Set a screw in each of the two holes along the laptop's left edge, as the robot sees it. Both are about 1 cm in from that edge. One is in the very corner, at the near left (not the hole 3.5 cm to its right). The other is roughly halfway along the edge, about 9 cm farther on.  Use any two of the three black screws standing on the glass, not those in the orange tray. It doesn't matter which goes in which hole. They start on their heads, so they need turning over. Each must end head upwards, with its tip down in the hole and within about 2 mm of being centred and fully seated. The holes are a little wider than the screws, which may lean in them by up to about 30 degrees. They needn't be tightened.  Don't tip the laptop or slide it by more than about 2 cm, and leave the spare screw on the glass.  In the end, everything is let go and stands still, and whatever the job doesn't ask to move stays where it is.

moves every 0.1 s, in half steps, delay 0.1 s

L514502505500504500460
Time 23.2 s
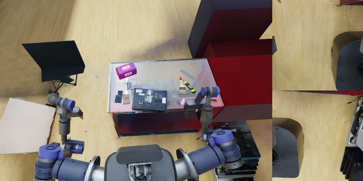C558 R604815387499600499599502510090e618800330 L372812374501600503600499506090e369799317

R502504498 L531500514502510500460
R504504498 L565502524500522500460
L594504534500532500463
L612506540502540500479
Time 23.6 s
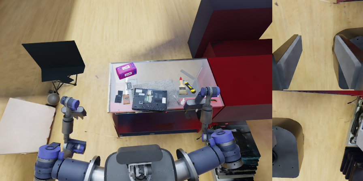C558 R604815387499600499599502510090e618800330 L384813377501600501600499491017e374798320

L617508542500544502500
L619508542500544502500
L621508542502546500500
L621512542500546500500
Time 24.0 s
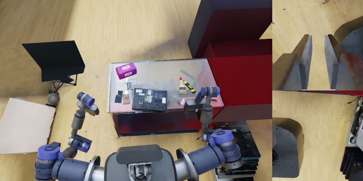C558 R604816387499600499599502510090e618800330 L409816385501600501590499457013e384795327

L619514542500544502500
L619516544500544502500
L617518544500544500500
L605522541502538500500
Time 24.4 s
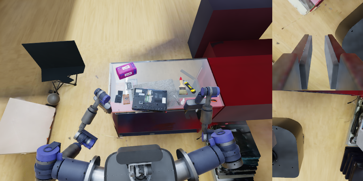C558 R604816387499600499599502510090e618800330 L434820394500600499571499429013e393789335

L594526538502532500500
L568530531500522500500
L546532525500514500500
L525528518502508500500e495488514
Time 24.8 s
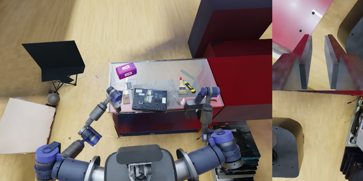C558 R604816387499600499599502510090e618800330 L449828400500600498557499418013e400785339

L509522513e485494509
L501514508
L502506504
L502502504
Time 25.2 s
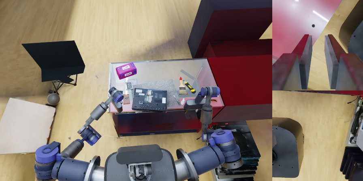C558 R604816387499600499599502510090e618800330 L451830402500600499556499417013e399784340

L502500504
L502498504
L504498504
L504498504
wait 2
L502502504
L504504504
L507508509
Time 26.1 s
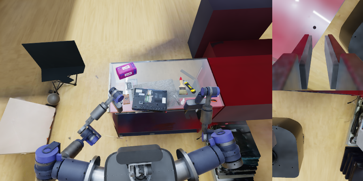C558 R604816387499600499599502510090e618800330 L451832402500600500556500417013e399784340

L509514513
L507512511
L506510506
L504508504
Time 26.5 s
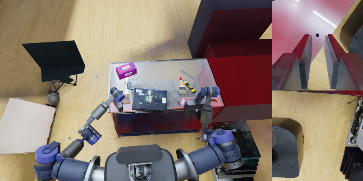C558 R604816387499600499599502510090e618800330 L452834404500600499556499417013e400783341

L500506502e489494509
Le487494509
hold
hold
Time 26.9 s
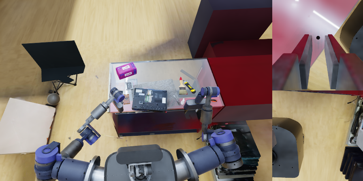C558 R604816387499600499599502510090e618800330 L452836404500600499556499417013e399783342

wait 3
L502502502
L504504502
hold
L502502502
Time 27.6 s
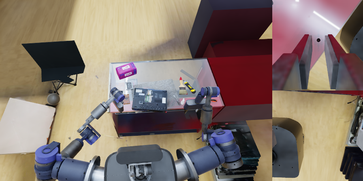C558 R604816387499600499599502510090e618800330 L452836405500600500556500417013e399783342

L502504502
hold
L500502500
L498504500
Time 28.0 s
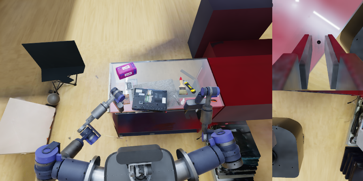C558 R604816387499600499599502510090e618800330 L453836405500600500556500417013e399782342

L500504500e491494507
L500504502e491494507
L498502502
hold
hold
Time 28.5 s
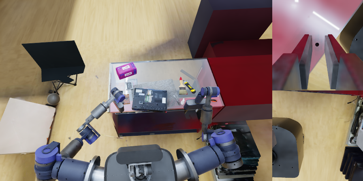C558 R604816387499600499599502510090e618800330 L453837405501600500555499417013e398782343

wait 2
L498498500
L498496500
L498496500
L498494498
L498494498
L498496500
hold
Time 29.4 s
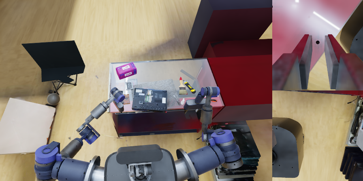C558 R604816387499600499599502510090e618800330 L453836405500600500555500417013e397782343

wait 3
L500502500
hold
L500504500
L500504502
L500504502
hold
L500502500
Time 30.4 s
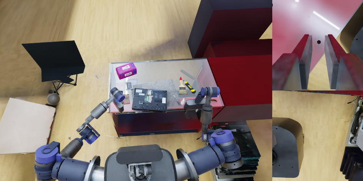C558 R604816387499600499599502510090e618800330 L453836405500600500555499417013e397782343

L500504500
L500504500
L500504502
hold
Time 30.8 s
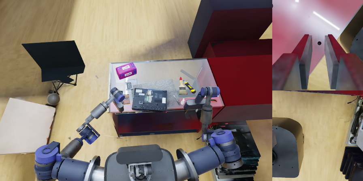C558 R604816387499600499599502510090e618800330 L453837405500600499555499417013e397782343

hold
hold
L500498498
L500496498
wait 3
L500502500
hold
L500502500500500500495
L500502500500500500495
L500500500500500500495
